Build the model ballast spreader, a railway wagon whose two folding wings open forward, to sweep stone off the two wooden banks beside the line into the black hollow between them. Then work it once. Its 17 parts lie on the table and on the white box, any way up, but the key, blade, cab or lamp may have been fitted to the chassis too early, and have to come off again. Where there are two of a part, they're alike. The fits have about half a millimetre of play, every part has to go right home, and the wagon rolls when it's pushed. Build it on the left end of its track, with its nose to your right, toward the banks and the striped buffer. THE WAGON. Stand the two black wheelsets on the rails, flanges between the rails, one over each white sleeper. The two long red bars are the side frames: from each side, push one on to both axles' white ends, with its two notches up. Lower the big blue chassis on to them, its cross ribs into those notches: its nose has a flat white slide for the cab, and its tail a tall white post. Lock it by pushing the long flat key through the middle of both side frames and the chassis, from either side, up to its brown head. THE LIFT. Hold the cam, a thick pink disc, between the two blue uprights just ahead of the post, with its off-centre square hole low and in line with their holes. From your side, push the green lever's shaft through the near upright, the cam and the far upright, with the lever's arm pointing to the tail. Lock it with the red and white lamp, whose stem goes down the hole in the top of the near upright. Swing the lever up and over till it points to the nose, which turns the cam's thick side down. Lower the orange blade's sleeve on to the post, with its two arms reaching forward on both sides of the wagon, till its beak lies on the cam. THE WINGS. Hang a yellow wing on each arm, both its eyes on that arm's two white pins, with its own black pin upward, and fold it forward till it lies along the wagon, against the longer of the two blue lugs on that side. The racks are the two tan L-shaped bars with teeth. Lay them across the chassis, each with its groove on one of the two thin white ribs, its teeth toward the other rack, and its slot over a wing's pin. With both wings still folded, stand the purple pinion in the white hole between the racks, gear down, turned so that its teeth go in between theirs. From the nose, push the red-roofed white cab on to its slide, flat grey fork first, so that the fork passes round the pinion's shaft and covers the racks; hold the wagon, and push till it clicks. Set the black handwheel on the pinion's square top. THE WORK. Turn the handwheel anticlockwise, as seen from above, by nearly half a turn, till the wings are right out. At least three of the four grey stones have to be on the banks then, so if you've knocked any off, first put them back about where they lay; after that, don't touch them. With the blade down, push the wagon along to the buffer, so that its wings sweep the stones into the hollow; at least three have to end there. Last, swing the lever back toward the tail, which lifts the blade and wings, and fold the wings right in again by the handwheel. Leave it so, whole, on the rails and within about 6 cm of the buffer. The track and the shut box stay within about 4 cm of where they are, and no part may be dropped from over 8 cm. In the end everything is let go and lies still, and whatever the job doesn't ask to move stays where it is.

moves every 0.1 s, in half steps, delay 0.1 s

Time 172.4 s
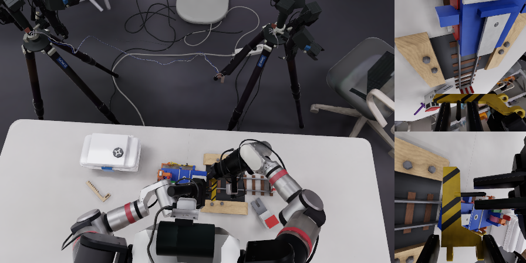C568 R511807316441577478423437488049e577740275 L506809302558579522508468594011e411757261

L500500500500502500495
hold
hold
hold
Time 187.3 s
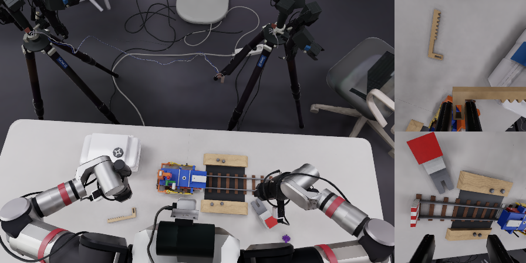C568 R560796299473596502405474483060e610707250 L426797303498600500460499592014e376719266

L630498506500534498490
L628500506500532500490
L628500506500532500490
L624516506500530500490
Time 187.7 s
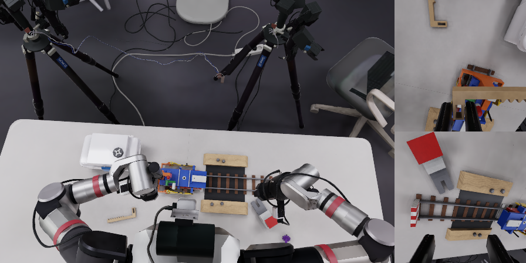C568 R560796299473596502405474483060e610707250 L452797303498600500483500598014e393733280

L620530506500528500490
L604556503500524500490e598522535
L590576504500522500490e589520522
L546586502500516502490
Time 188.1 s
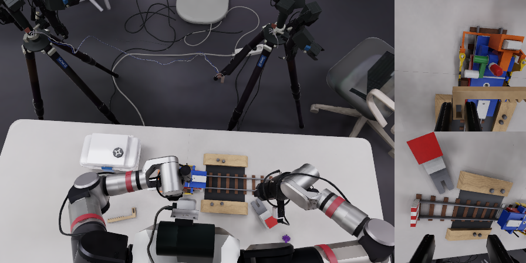C568 R560796299473596502405474483060e610707250 L476806304499600500502500600014e412740288

L514584501500508502490
L496550500
L500514498
hold
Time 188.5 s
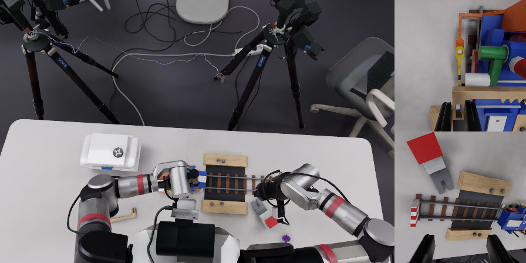C568 R560796299473596502405474483060e610707250 L479819305497600500507500600014e419743287

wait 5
L500504500
L500508502500502498490
L498512500
L496512498
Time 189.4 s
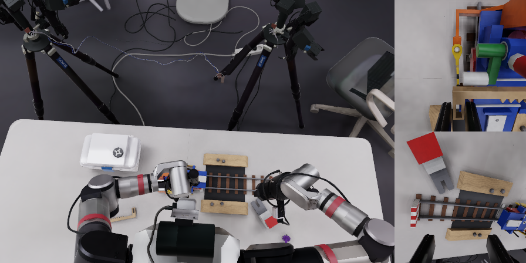C568 R560796299473596502405474483060e610707250 L480820305499600500508500600014e419743287

L496512498
L500510498
L500508496
L500506498
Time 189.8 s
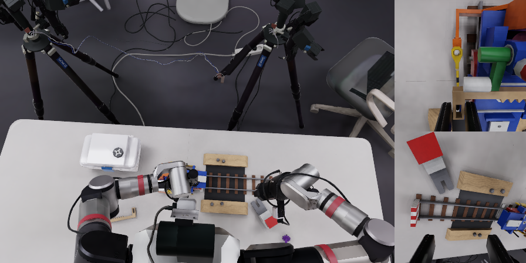C568 R560796299473596502405474483060e610707250 L479822305499600500508500600014e420744286

L498504498
hold
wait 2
L498506498
L500510498
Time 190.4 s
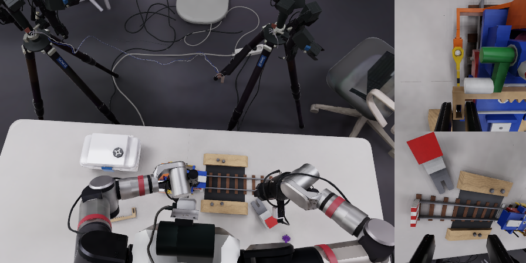C568 R560796299473596502405474483060e610707250 L479823305499600500508500600014e420744286

L500512498500500498490
L500510498
L498508500
L498506500
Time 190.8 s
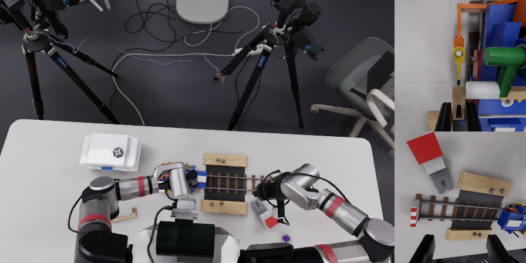C568 R560796299473596502405474483060e610707250 L479825305500600500509500600014e420745285

hold
hold
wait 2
L500500500498500500514
L500500500500500500511
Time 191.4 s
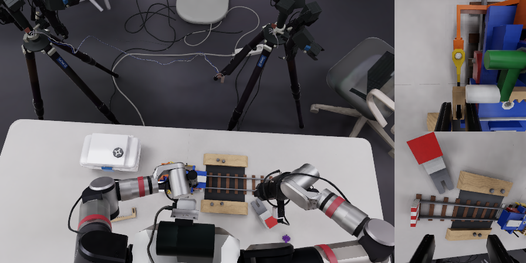C568 R560796299473596502405474483060e610707250 L479826305499600500509500600014e420745285

L500500500500498500508
hold
hold
hold
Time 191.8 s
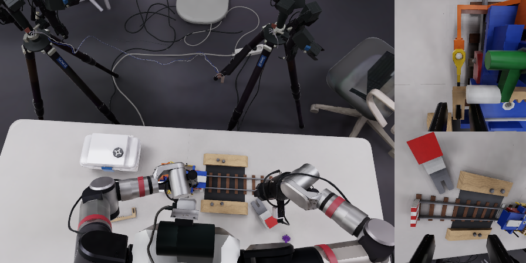C568 R560796299473596502405474483060e610707250 L479826305499600500508500600024e420745285

L500490500
L500478500
L500464502
L498456504
L482434497
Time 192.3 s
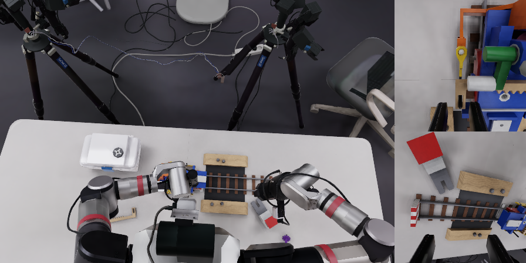C568 R560796299473596502405474483060e610707250 L479820304499600499508501600024e418743286

L465416490502496500500
L436408497502494500500
L414410502500492500500
L387444520502488500500
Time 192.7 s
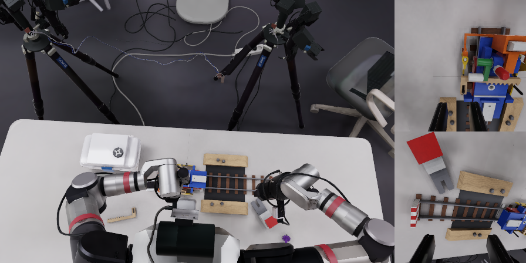C568 R560796299473596502405474483060e610707250 L470803303499600499505501600024e407737287

L375476530502488500500
L372494496500488502500
L378498462500486500500
L400506419498486500500
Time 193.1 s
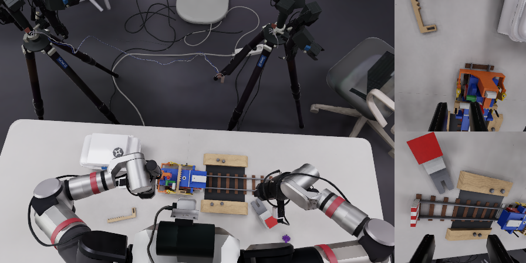C568 R560796299473596502405474483060e610707250 L445798304500600500496500600024e386726279

L419510394500488502500
L433546399500490500500
L434580415498490502500
L443606443496490502500
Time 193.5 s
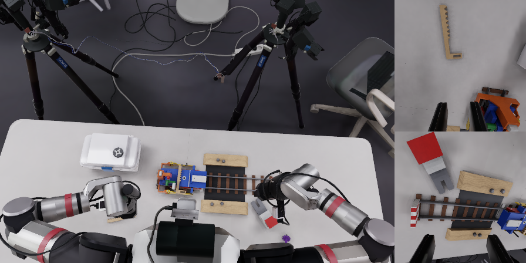C568 R560796299473596502405474483060e610707250 L429805286500600501487499599024e373718263

L452622466496490502500
L471616483498492500500
L485604489
L496558494e517540483
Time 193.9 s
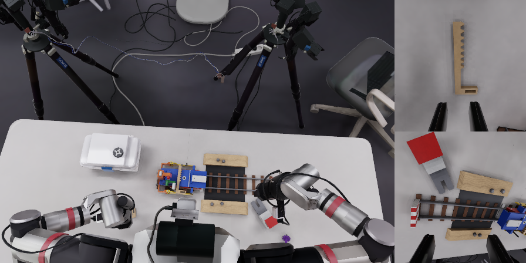C568 R560796299473596502405474483060e610707250 L420828280500600500482500598024e374725256

L498516496e505516488
hold
hold
hold
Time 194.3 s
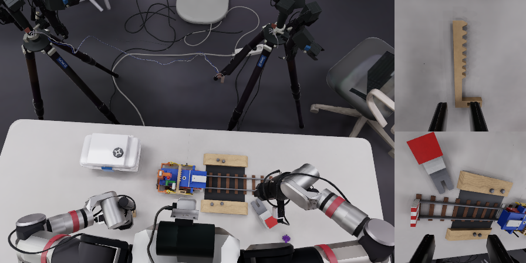C568 R560796299473596502405474483060e610707250 L420833280500600500481500598024e376730254

hold
L500518500
L500536500500498500500
L500534498
L500526500
L500516500
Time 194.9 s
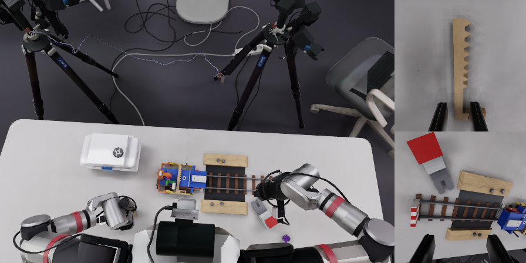C568 R560796299473596502405474483060e610707250 L420839280500600500480500598024e378733253

L502510500
L502504502502500500477
L502500502502500500477
L502500500500500500490
